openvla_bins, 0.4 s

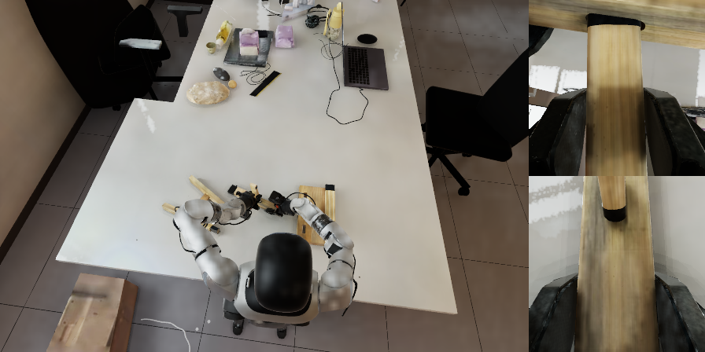R 17 117 1149, -68 6 73, 45 -75 48, 35. L -28 71 1120, 43 -23 88, -89 -30 35, 26. Camera 1057, 3 -52 -86

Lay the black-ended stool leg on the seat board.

127 128 127 129 126 128 0 123 122 120 128 127 128 0
